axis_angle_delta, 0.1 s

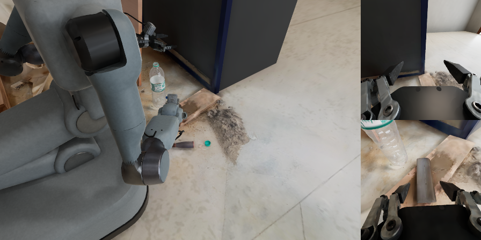R 354 84 57, 42 53 -73, 79 -62 1, 80. L 426 207 404, 96 -15 -23, -15 -99 1, 101. Camera -120 -661 993, 38 56 -74, 83 -56 0

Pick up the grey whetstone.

right position: 0.7 0.9 -1.9; rotation: -0.77 0.55 -0.34 0.5; gripper: 7.9
left position: -0.1 -0.4 -0.2; rotation: -0.93 0.24 -0.28 1.6
